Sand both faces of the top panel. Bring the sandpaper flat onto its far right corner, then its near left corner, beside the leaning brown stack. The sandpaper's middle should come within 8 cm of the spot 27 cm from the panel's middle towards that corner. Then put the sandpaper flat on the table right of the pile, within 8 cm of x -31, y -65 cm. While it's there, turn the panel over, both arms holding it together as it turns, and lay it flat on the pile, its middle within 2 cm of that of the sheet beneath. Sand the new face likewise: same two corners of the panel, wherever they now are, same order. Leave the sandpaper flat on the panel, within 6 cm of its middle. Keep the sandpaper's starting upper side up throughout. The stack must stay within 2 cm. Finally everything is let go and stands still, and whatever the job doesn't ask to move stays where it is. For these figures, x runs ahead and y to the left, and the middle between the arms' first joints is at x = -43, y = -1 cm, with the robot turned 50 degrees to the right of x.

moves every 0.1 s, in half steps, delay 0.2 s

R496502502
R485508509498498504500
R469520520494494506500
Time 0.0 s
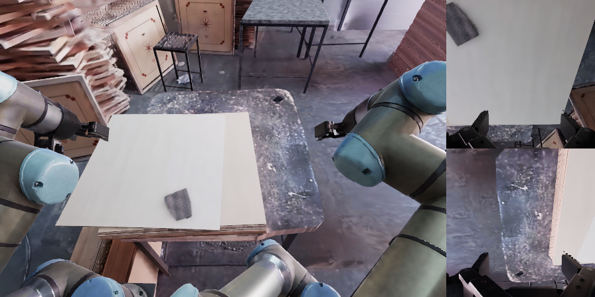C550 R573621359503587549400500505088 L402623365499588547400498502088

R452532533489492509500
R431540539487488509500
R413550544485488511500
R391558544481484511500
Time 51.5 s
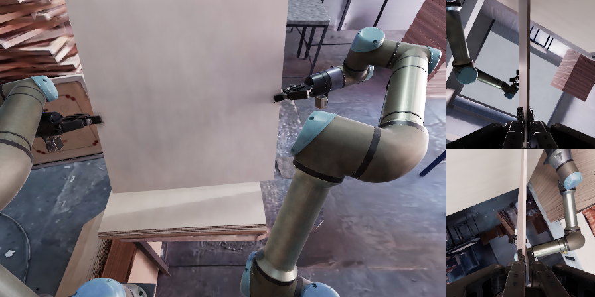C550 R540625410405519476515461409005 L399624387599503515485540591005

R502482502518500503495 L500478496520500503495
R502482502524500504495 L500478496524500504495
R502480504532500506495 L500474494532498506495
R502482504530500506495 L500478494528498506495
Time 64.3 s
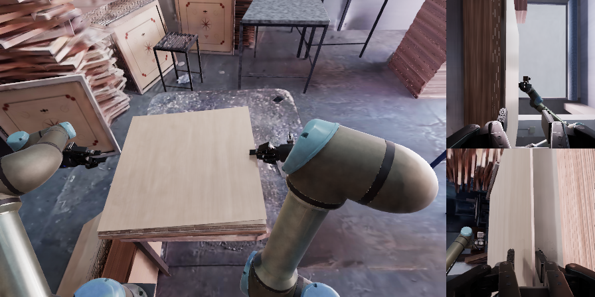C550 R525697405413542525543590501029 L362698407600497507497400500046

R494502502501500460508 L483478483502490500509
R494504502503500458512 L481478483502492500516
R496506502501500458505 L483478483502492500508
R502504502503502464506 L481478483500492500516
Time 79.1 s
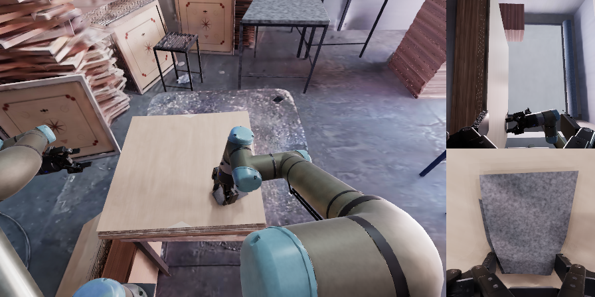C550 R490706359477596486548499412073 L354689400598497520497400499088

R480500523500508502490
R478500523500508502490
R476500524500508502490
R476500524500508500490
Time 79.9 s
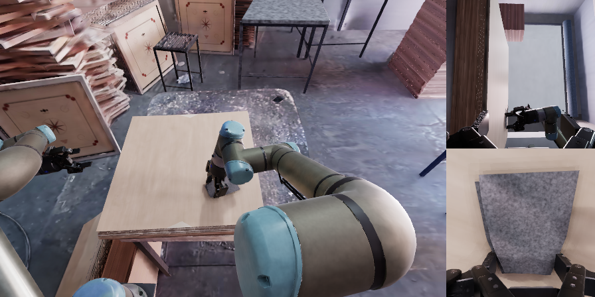C550 R482706368474596489538500408073 L354689400598497520497400499088

R476500524500508500490
R478500525500508502490
R476500524500508502490
R478502525500510502490
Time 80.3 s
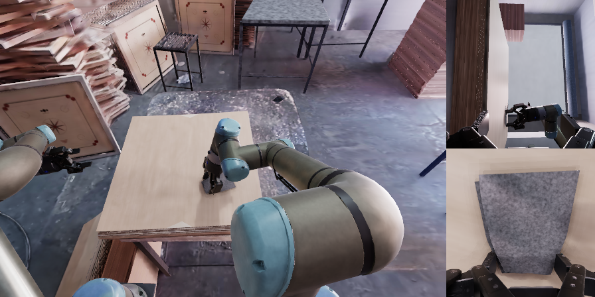C550 R478706372473596491533500406073 L354689400598497520497400499088

R476502524500508500490
R478500525500508500490
R476500526500508500490
R478500525500508502490
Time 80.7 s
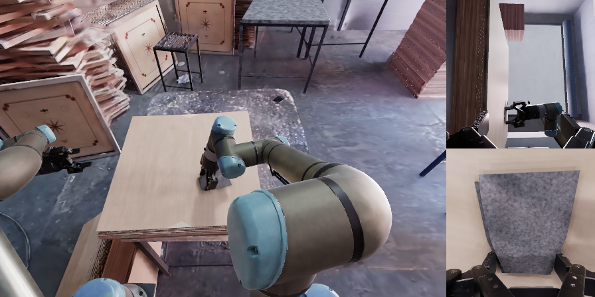C550 R474706376472596492529500404073 L354689400598497520497400499088

R478500525500508502490
R478500525500508502490
R476502524500508500490
R476502524500508500490
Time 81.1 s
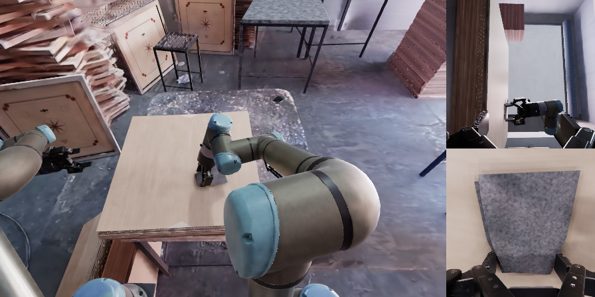C550 R470706381471595494523500403073 L354689400598497520497400499088

R476500524500508500490
R478500525500510502490
R476500524500510502490
R476500524500508502490
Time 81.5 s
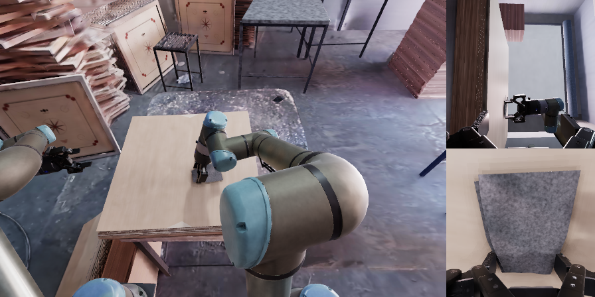C550 R465706386470595495518500402073 L354689400598497520497400499088

R476500524502508500490
R478502525502508500490
R478502525500508500490
R478500525500508502490
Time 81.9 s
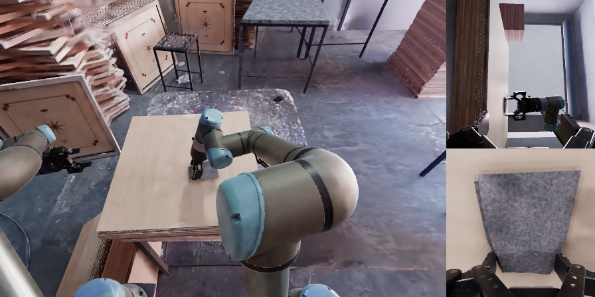C550 R461706390470595498512501401073 L354689400598497520497400499088

R478500525500508502490
R476500524500508502490
R476502524500508502490
R476502524500508502490
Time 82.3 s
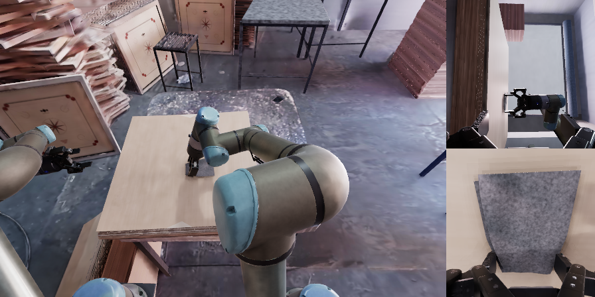C550 R457706394469595499507501400073 L354689400598497520497400499088

R478502525500508500490
R478500525500508500490
R478500523500510500490
R478500525500510502490
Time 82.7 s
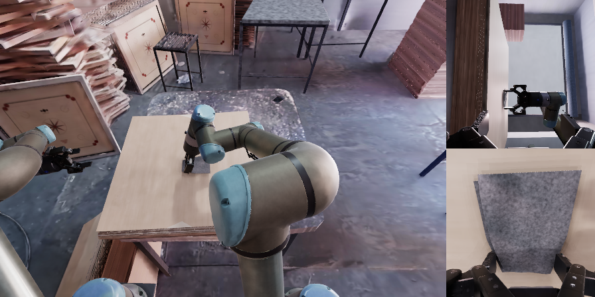C550 R454706398468595501502501400072 L354689400598497520497400499088

R476502524500508502490
R478502525500508502490
R476502524500508500490
R476500524500508500490
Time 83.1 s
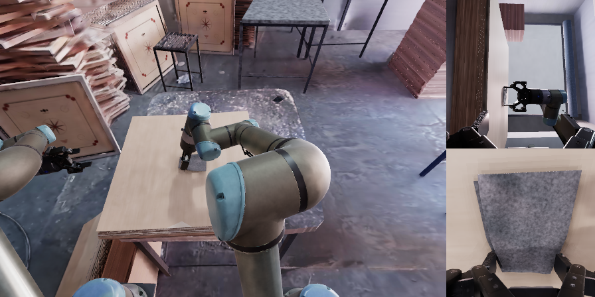C550 R449706403467594503496501400072 L354689400598497520497400499088

R476500524500508500490
R478502523500508502490
R478502525500508502490
R478502525500508502490
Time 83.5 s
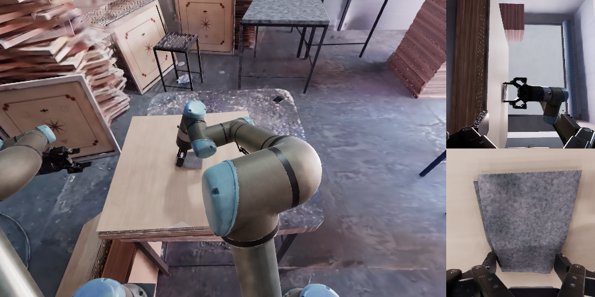C550 R445706407467594504491501400072 L354689400598497520497400499088

R476500524500508500490
R478502525500508500490
R478502525500508500490
R478502525500510502490
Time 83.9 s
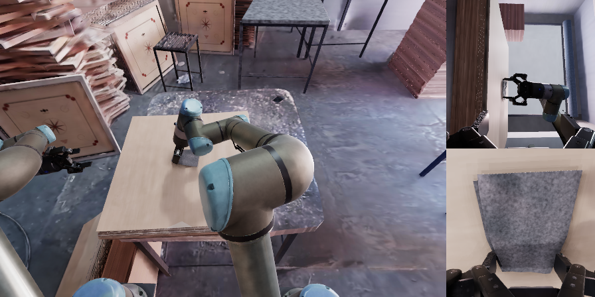C550 R441706412467594506486502401072 L354689400598497520497400499088

R478500523500508502490
R478502525500508500490
R478502525500508500490
R476502524500510500490
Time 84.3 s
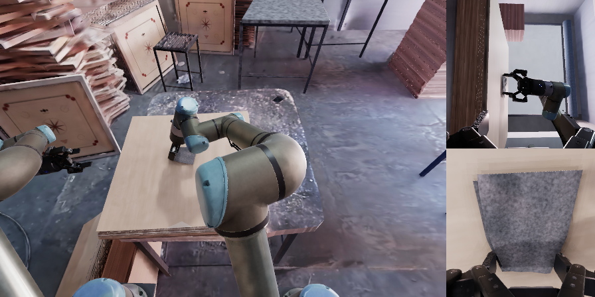C550 R437706416466594508481501402072 L354689400598497520497400499088

R476502522500508502490
R476502524500508502490
R478502525500508500490
R478500525500508500490
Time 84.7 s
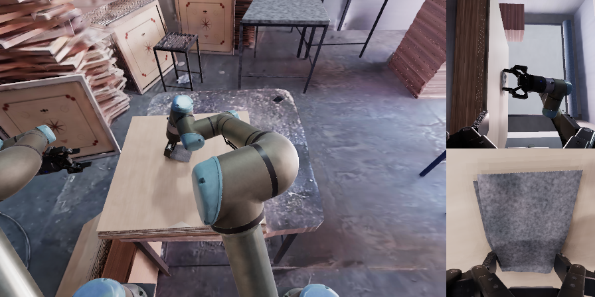C550 R433706420466594510475501403072 L354689400598497520497400499088

R478502523500508500490
R478502523500508502490
R478502523500508502490
R478502525500508502490
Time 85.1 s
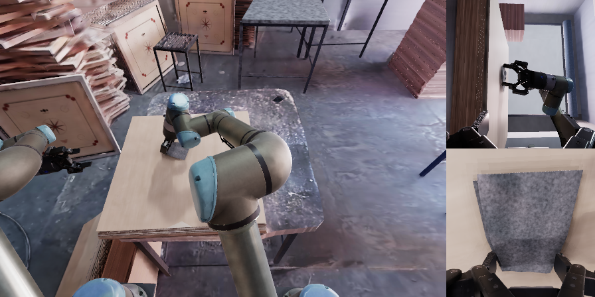C550 R429706425466593512470501405072 L354689400598497520497400499088

R478502525500508500490
R476502524500510500490
R476502524500510500490
R478504525500508502490
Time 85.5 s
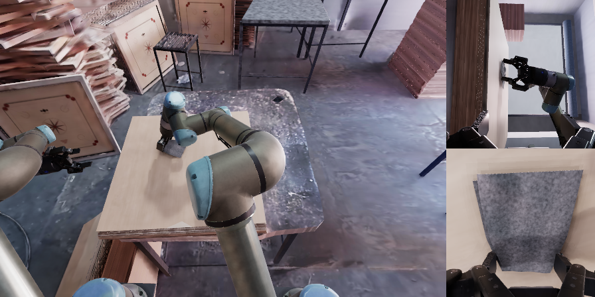C550 R425706429466593514465501406072 L354689400598497520497400499088

R480504523500508500490
R478502523500508500490
R476502522500508500490
R478502525500508502490
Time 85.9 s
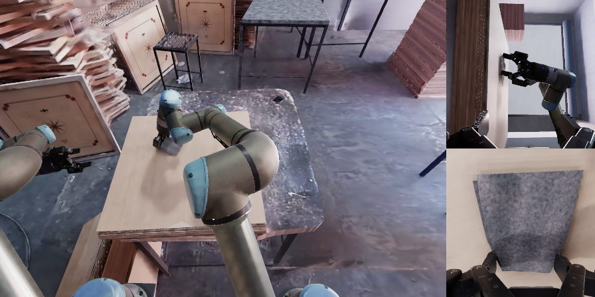C550 R421706434467593516459501409072 L354689400598497520497400499088

R478504525500508502490
R478502525500508500490
R476504522500508500490
R478502523500508500490
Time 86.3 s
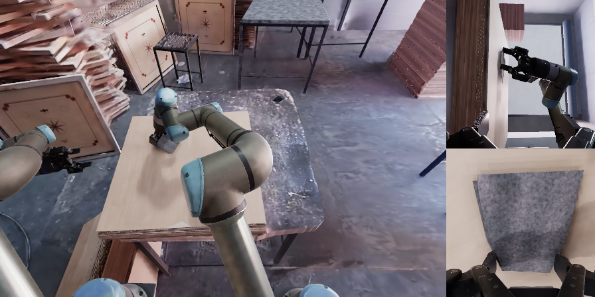C550 R416706438467593518455501411072 L354689400598497520497400499088

R478504523498508502490
R478502523498508502490
R478504523500510502490
R478502523500510500490
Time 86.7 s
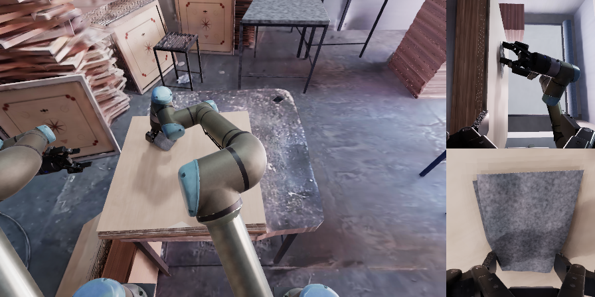C550 R412706442467593519450500413072 L354689400598497520497400499088

R478504525500508500490
R478504525500508500490
R478504523500508500490
R478502521500508500490
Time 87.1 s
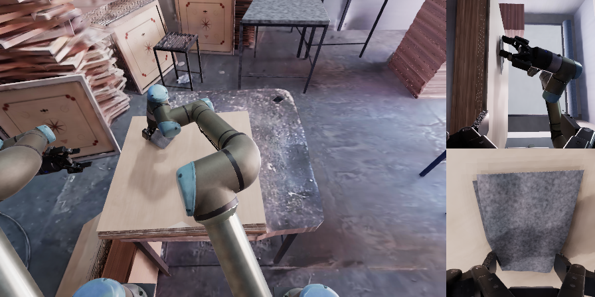C550 R408706447468592521445500416072 L354689400598497520497400499088

R480502521500506500490
R487504515500506502490
R489504513
R487504513500504500490
